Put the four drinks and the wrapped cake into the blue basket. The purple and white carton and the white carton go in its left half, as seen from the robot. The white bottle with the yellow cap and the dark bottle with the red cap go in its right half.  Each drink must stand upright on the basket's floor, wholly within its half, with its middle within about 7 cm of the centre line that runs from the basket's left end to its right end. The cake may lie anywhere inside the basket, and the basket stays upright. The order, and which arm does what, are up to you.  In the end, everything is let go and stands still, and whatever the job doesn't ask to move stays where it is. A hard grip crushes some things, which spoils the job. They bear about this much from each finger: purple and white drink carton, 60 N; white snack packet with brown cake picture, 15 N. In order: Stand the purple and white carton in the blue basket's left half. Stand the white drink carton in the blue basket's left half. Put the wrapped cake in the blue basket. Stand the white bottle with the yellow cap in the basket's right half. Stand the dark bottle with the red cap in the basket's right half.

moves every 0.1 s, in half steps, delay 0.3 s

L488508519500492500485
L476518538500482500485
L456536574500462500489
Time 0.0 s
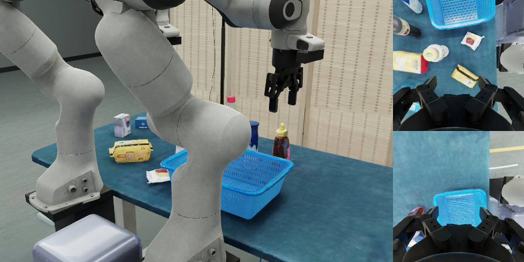C520 R559578513499600500431500428085e476494428 L467581598499600500429499430085e386495514

L446546595502444500500
L439552608502428500500
L439550606502418500500
L443546601500416500500
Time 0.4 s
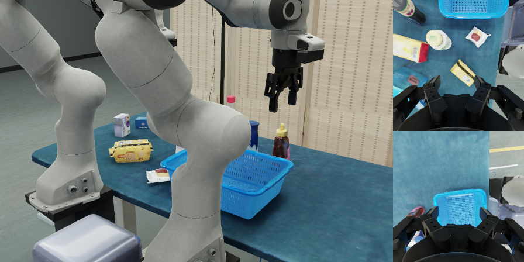C520 R559578513499600500431500428085e476494428 L461585608499600500446499416070e390493516

L446544597500416500500
L448542595500416500500
L448542595502416500500
L446546597500416500500
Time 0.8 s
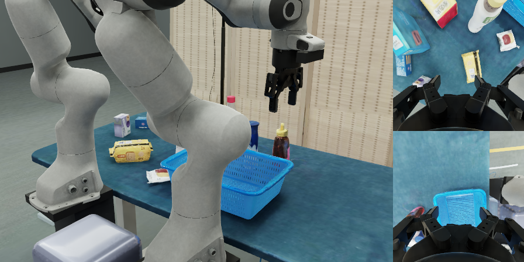C520 R559578513499600500431500428085e476494428 L447596629499600500505500400070e403488528

L446548599500416500500
L441554607500418500500
L440556611500422500500
L443562601500442500500
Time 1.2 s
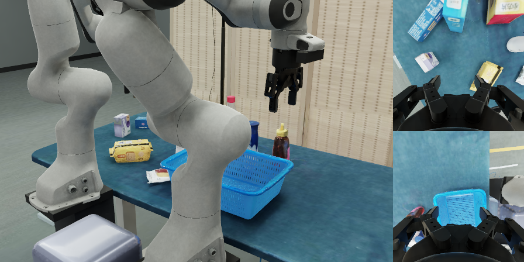C520 R559578513499600500431500428085e476494428 L435605649500600500564500423070e410487547

L450564593500460500500
L474554556500480500500
L489544527
L502520504
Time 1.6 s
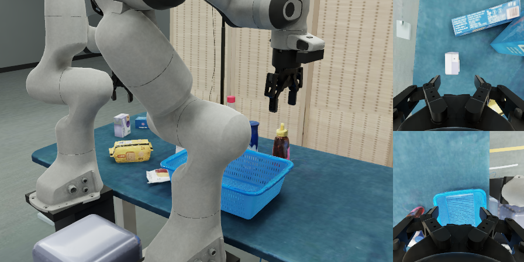C520 R559578513499600500431500428085e476494428 L422618670500600500593500464070e414492569

L502506502
hold
hold
L503522492500512498500
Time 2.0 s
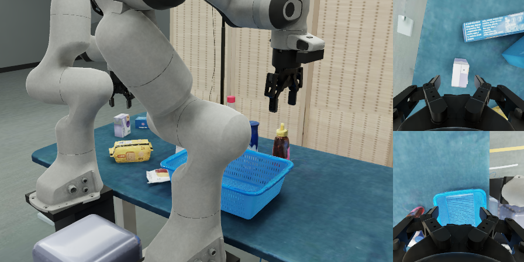C520 R559578513499600500431500428085e476494428 L420625675499600500595500469070e416496578

L506544483500526498500
L505562486500518500500
L502560498502506500500
L501542506
L500532502
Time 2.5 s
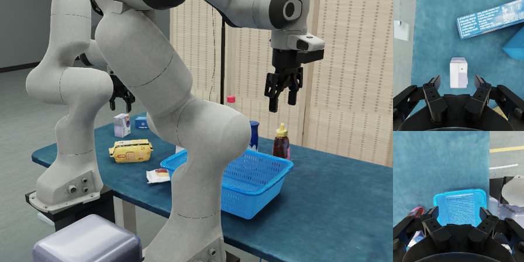C520 R559578513499600500431500428085e476494428 L420631673500600499591500459070e416497580

L500514500
L502504500
L502500500
hold
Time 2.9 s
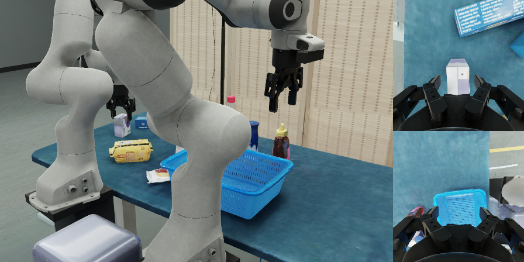C520 R559578513499600500431500428085e476494428 L420639673500600500590500457070e417500584

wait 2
L500502500500500500460
L500502500500500500460
L500504500500500500460
L500504500500500500460
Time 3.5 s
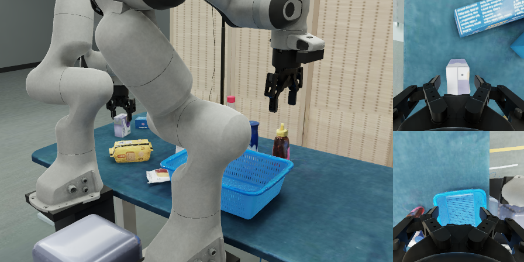C520 R559578513499600500431500428085e476494428 L421639673500600500590500457068e417500585

L500502500500500500460
L500500502500500500461
L500492502500500500462
L500484502500500500462
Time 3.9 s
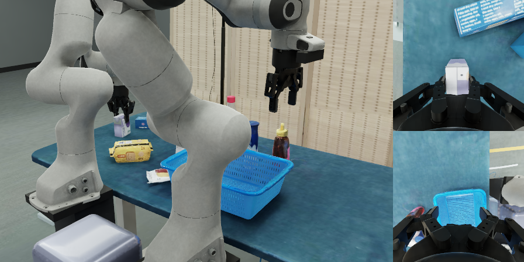C520 R559578513499600500431500428085e476494428 L421639673500600500590500457038e417500585

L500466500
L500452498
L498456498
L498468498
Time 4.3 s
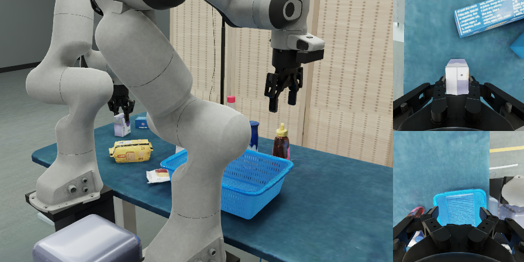C520 R559578513499600500431500428085e476494428 L421638673500600500590500457038e417500584

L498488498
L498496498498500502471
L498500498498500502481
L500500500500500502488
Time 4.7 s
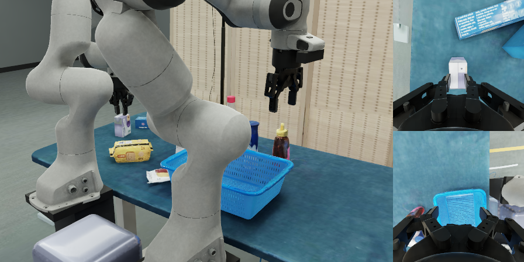C520 R559578513499600500431500428085e476494428 L421630673500600500590500457024e416497580

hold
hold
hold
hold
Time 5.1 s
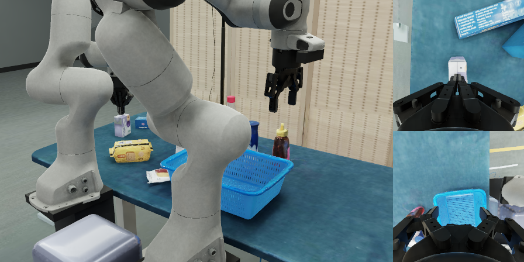C520 R559578513499600500431500428085e476494428 L421630673500600500590500457001e416497579

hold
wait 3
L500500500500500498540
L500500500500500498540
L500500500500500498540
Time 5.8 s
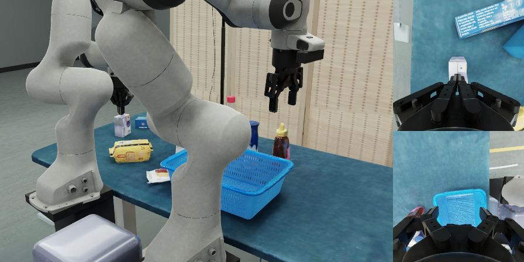C520 R559578513499600500431500428085e476494428 L421630673500600500590500457001e416497579

L500500500500500500540
L502500500500500500540
L502500500500500500538
L500498500500500500529
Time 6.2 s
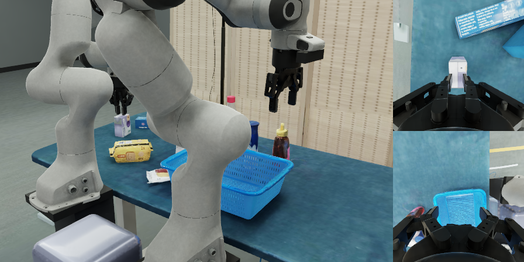C520 R559578513499600500431500428085e476494428 L421630673500600500590500457028e416497579

L500498500500500500519
L500500500500500500511
hold
hold
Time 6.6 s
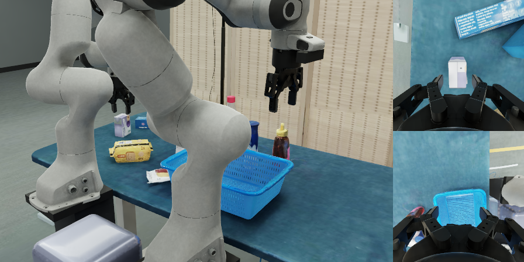C520 R559578513499600500431500428085e476494428 L421630673500600500590500457064e416497579

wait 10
L502518502500492500500
L504538502500484498500
L506546505500490498500
L504540502
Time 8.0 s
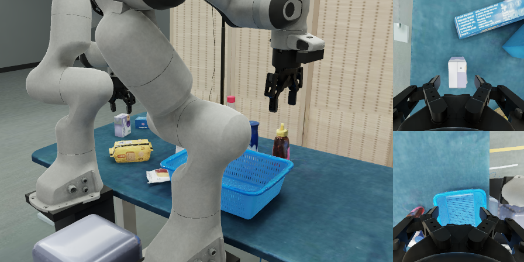C520 R559578513499600500431500428085e476494428 L421631673500600500591500459070e416498581

L502524502
L500522500
L500514502
L500504502
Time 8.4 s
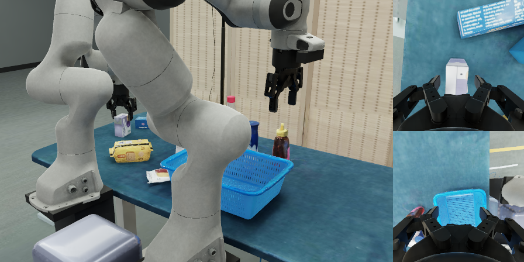C520 R559578513499600500431500428085e476494428 L421639673501600500593499464070e417500585

hold
hold
hold
hold
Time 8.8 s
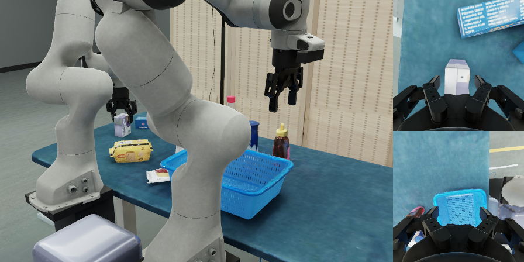C520 R559578513499600500431500428085e476494428 L421641674501600500593499464070e418502586

L502500498500500500460
L500500498500500500460
L500502498500500500460
L500502500500500500460
L500502502500500500460
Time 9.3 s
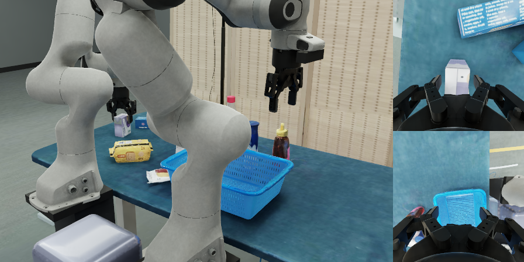C520 R559578513499600500431500428085e476494428 L421641674501600500593499463062e418502586

L500500500500500500461
L500492500500500500462
L500484500500500500462
L500466500
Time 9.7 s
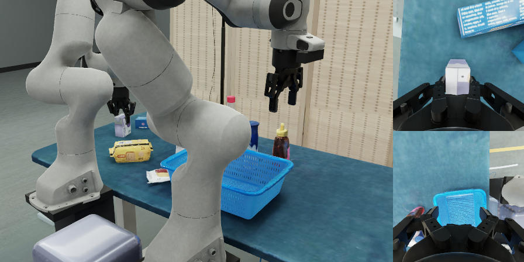C520 R559578513499600500431500428085e476494428 L421641674501600500593499463038e418501586

L500454500
L498458500
L498470500
L498488500
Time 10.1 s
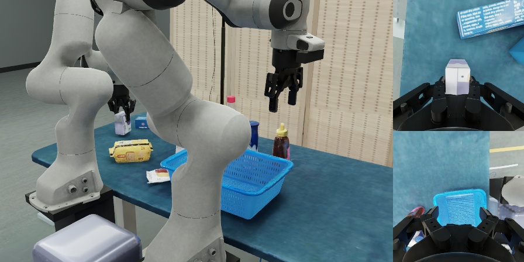C520 R559578513499600500431500428085e476494428 L422637674501600500593499463038e417500584

L498494500
hold
hold
hold
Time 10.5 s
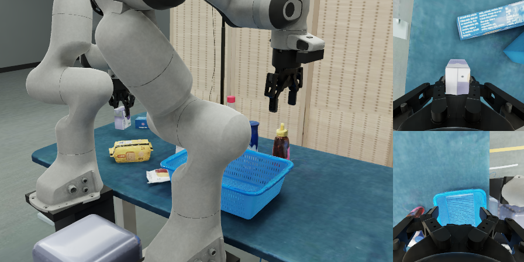C520 R559578513499600500431500428085e476494428 L422633674501600500593499463038e417498581

hold
L503480488
L506462479
L520450438
L530452407500502502490
L539460379500504502490
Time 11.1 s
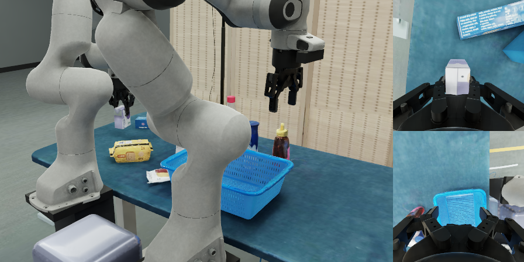C520 R559578513499600500431500428085e476494428 L422630673501600500593499463038e416497578

L539462377502504500490
L537468375502504500490
L539472373500506500490
L545472376500506500490
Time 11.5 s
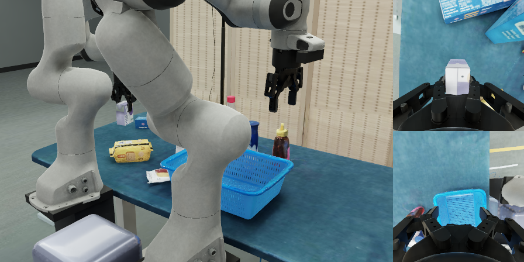C520 R559578513499600500431500428085e476494428 L429621653500600499592499462038e413489559

L547470378500506500490
L553470379502506500490
L557472379500506498490
L564470384500506498490
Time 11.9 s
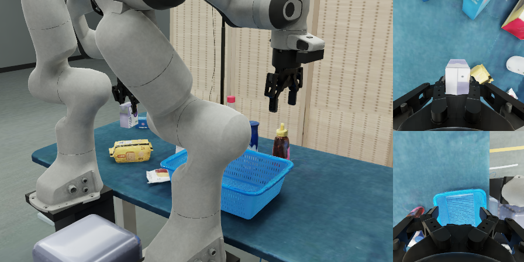C520 R559578513499600500431500428085e476494428 L437615627500600499590499457038e406487534

L566470386500506500490
L574470389502506500490
L578472389500506500490
L581472396500506500490
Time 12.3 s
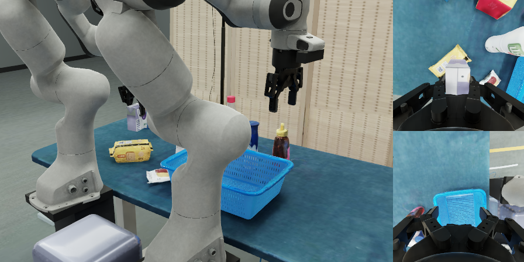C520 R559578513499600500431500428085e476494428 L449609602501600499588499453038e395493511

L585472400500506500490
L590474403500506500490
L592476403500506500490
L596492405500506500490
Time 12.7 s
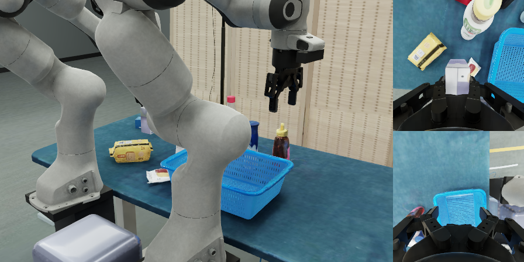C520 R559578513499600500431500428085e476494428 L465603580501600500586499448038e384501502

L598506406500506500490
L589544415500504500490
L582568422500504500490
L560604446
